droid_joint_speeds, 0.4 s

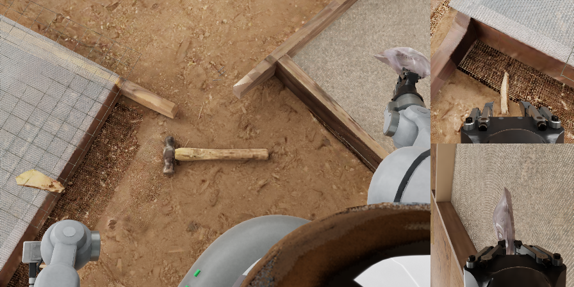R joints -91 68 61 63 147 14 -6, 91 -778 64, 29 -77 -57, -20 54 -82, 11. L joints 20 -68 50 -64 -122 -10 -63, 486 156 40, 26 23 -94, 66 -75 0, 43. Camera 118 15 1247, 20 -26 -95, -79 -61 0

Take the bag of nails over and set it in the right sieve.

[0.00, 0.00, 0.00, 0.00, 0.00, 0.00, 0.00, 1.00, 0.00, 0.00, 0.00, 0.00, 0.00, 0.00, 0.00, 0.56]
